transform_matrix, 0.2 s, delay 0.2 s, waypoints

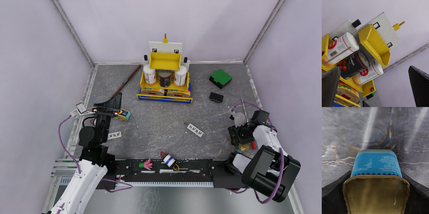R 140 -375 16, 26 7 -96, 29 -96 1, 53. L 254 234 298, 96 -10 28, -29 -47 83, 81. Camera -108 16 857, 49 3 -87, 1 -100 -3
right matrix: 0.922 0.292 0.256 0.140 0.283 -0.956 0.073 -0.375 0.266 0.005 -0.964 0.016; gripper: 0.053
left matrix: -0.049 -0.289 0.956 0.254 0.878 -0.469 -0.097 0.234 0.476 0.835 0.276 0.298; gripper: 0.081

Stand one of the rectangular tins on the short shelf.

right matrix: 0.923 0.294 0.248 0.133 0.282 -0.956 0.082 -0.371 0.261 -0.006 -0.965 0.031; gripper: 0.012
left matrix: -0.048 -0.290 0.956 0.254 0.876 -0.471 -0.099 0.235 0.479 0.833 0.277 0.298; gripper: 0.080
